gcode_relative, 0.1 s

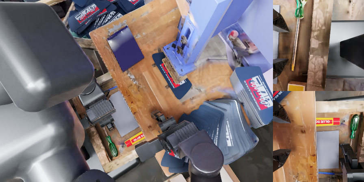R 258 -152 54, 0 34 -94, 6 94 33, 58. L 96 -18 -88, 0 1 -100, 0 100 1, 59. Camera 135 -197 957, 13 21 -97, 85 -52 0

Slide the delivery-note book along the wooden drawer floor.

T1 G91 G1 X0.3 Y-0.1 Z0.2 A0.0 B0.0 C0.0 S58.4
T2 G91 G1 X0.1 Y0.0 Z-2.7 A0.0 B0.0 C0.0 S58.1
